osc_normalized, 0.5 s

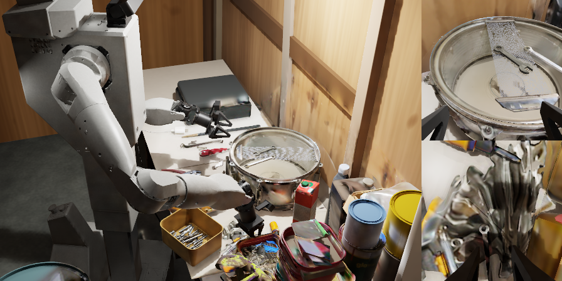R 587 -212 65, 28 -1 -96, 59 -79 18, 31. L 450 240 226, 93 -2 -36, -2 -100 2, 89. Camera 580 -1529 1383, -10 82 -56, 99 12 0

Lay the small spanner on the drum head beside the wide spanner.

[0.000, -0.020, -0.108, 0.000, 0.016, 0.001, 0.29, 0.000, 0.000, 0.000, 0.000, 0.000, 0.000, -0.98]
